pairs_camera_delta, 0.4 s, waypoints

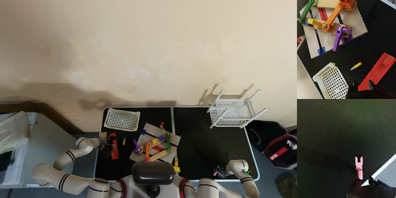R 483 520 1164, 0 50 86, 75 57 -33, 26. L -247 298 1187, 30 17 94, -63 77 6, 34. Camera 1329, 0 -50 -87

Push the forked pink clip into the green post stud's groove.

R: position x=-2 y=+17 z=+33 rotation rx=+0.7 ry=-0.1 rz=+0.0 grip=-1 | L: position x=+0 y=+0 z=+0 grip=+1
